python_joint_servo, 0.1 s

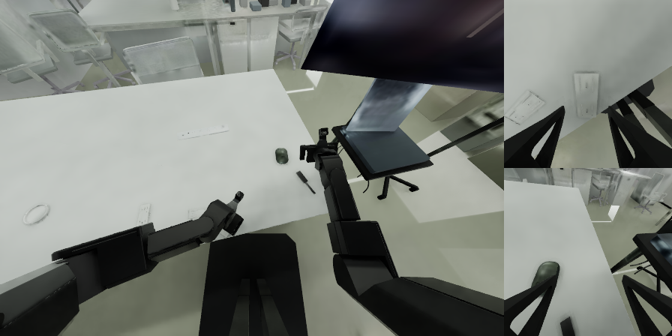R joints -6 8 1 -86 1 1 34, 613 -262 146, 85 -8 -51, 0 -99 15, 99. L joints 10 -30 -70 106 27 37 -78, 307 110 44, 0 -1 -100, -52 -85 1, 67. Torso joints 20. Base. Camera 218 22 650, 49 -1 -87, 0 -100 1
right.servo_j([-0.108, 0.138, 0.009, -1.504, 0.016, 0.009, 0.586])
right.gripper.move(0.099)
left.servo_j([0.177, -0.521, -1.230, 1.842, 0.473, 0.642, -1.356])
left.gripper.move(0.067)
torso.move(0.020)
base.move(0.000, 0.000, 0.000)

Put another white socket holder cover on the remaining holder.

left.servo_j([0.177, -0.515, -1.263, 1.806, 0.487, 0.650, -1.322])
left.gripper.move(0.068)
